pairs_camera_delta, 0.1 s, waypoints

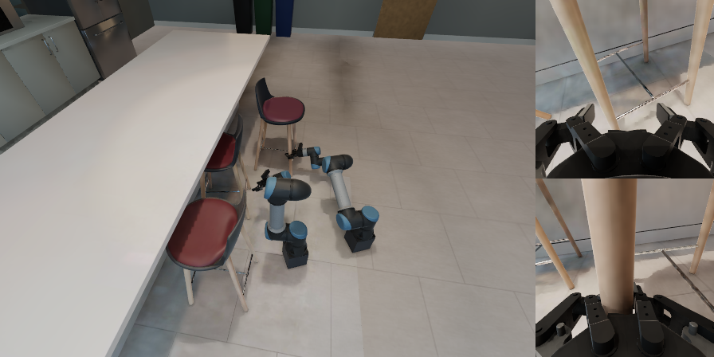R 173 -215 2347, -92 10 38, 24 -61 75, 15. L -92 60 1934, -77 28 58, 38 -52 76, 85. Camera 1746, 0 -70 -71

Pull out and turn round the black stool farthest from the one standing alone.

R: position x=+6 y=-5 z=+7 rotation rx=-0.1 ry=+0.4 rz=+0.1 grip=+1 | L: position x=+0 y=+0 z=+0 rotation rx=-0.1 ry=-0.1 rz=-0.3 grip=+1
